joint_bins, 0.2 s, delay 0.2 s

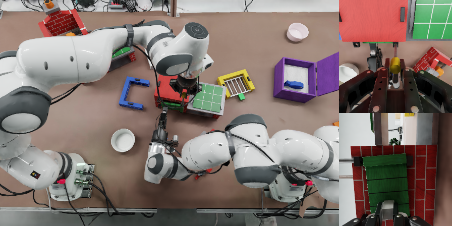R joints 82 59 10 -91 -89 80 -122, 282 55 90, 99 -16 -1, -1 -3 -100, 19. L joints -32 23 -35 -96 8 110 -56, 291 -30 256, -13 4 -99, -20 -98 -1, 19. Camera -68 31 1063, 32 0 -95, 1 -100 0

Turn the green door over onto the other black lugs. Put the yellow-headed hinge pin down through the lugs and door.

128 128 128 128 128 128 128 0 128 128 128 131 128 124 128 0
